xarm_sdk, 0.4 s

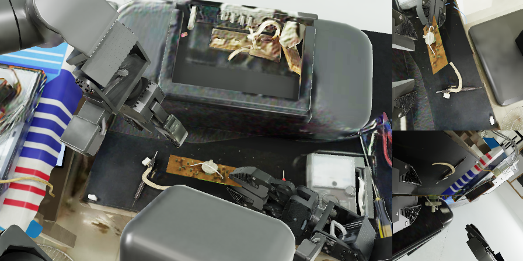R 291 -29 77, 33 93 -16, 60 -7 80, 3. L 327 119 181, -8 -28 -96, 34 89 -29, 46. Camera 42 8 1016, 34 6 -94, 17 -99 0
right.set_servo_cartesian([290.7, -28.7, 76.6, 101.4, -35.4, 153.6])
right.set_gripper_position(32)
left.set_servo_cartesian([327.2, 118.9, 181.1, -163.2, 1.6, 159.6])
left.set_gripper_position(470)

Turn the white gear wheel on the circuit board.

right.set_servo_cartesian([293.3, -31.3, 78.0, 99.1, -4.9, 159.6])
right.set_gripper_position(0)
left.set_servo_cartesian([315.5, 73.5, 156.7, -168.4, 4.0, 142.2])
left.set_gripper_position(462)
